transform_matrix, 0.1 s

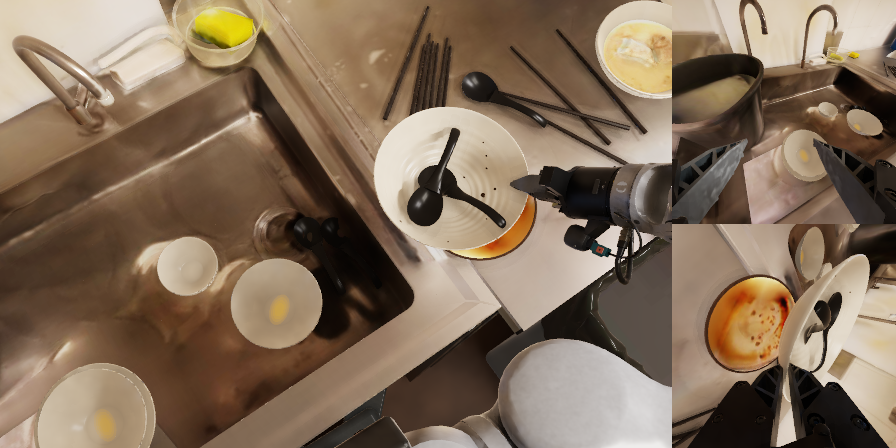R 250 -397 276, 65 36 -67, 39 59 70, 2. L 249 405 327, 75 -29 -60, -37 -93 -1, 78. Camera 87 -9 1111, 28 -16 -95, -51 -86 0
right matrix: -0.650 0.389 0.653 0.250 0.718 0.595 0.361 -0.397 -0.248 0.704 -0.666 0.276; gripper: 0.002
left matrix: 0.558 -0.365 0.745 0.249 -0.224 -0.931 -0.289 0.405 0.799 -0.005 -0.601 0.327; gripper: 0.078

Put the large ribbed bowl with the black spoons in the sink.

right matrix: -0.639 0.405 0.653 0.269 0.730 0.587 0.350 -0.372 -0.241 0.701 -0.671 0.275; gripper: 0.000
